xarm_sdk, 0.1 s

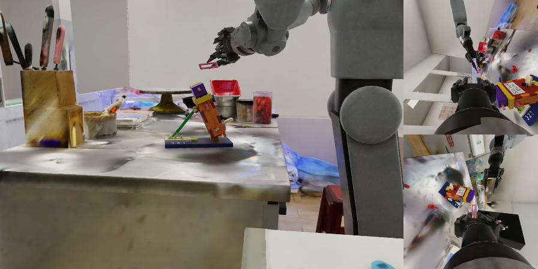R 445 -155 244, 50 74 -46, 27 37 89, 19. L 410 -41 288, 49 -87 -9, -18 0 -98, 34. Camera 256 1110 236, 17 -97 -18, -99 -17 0
right.set_servo_cartesian([445.4, -154.8, 243.9, 117.1, -1.0, 145.5])
right.set_gripper_position(160)
left.set_servo_cartesian([409.9, -41.3, 287.9, -95.0, -9.1, -149.6])
left.set_gripper_position(287)

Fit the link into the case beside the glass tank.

right.set_servo_cartesian([447.6, -129.2, 255.0, 111.4, -3.1, 146.2])
right.set_gripper_position(0)
left.set_servo_cartesian([409.9, -41.3, 287.9, -95.1, -9.0, -149.6])
left.set_gripper_position(283)
